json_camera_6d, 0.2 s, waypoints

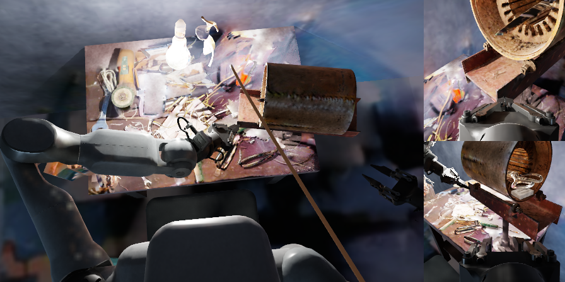R 453 88 1012, -62 -44 65, 68 -71 17, 39. L 90 -49 1126, 63 -36 69, 64 74 -20, 0. Camera 1339, 0 -24 -97
{"right": {"position": [0.453, 0.088, 1.012], "rotation": [-0.386, -0.553, -0.738, 0.684, -0.708, 0.174], "gripper": 0.039}, "left": {"position": [0.090, -0.049, 1.126], "rotation": [0.442, -0.566, -0.696, 0.642, 0.742, -0.195], "gripper": 0.000}}

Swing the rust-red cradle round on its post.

{"right": {"position": [0.453, 0.088, 1.012], "rotation": [-0.386, -0.554, -0.738, 0.684, -0.708, 0.173], "gripper": 0.040}, "left": {"position": [0.086, -0.096, 1.136], "rotation": [0.413, -0.588, -0.695, 0.695, 0.697, -0.176], "gripper": 0.000}}
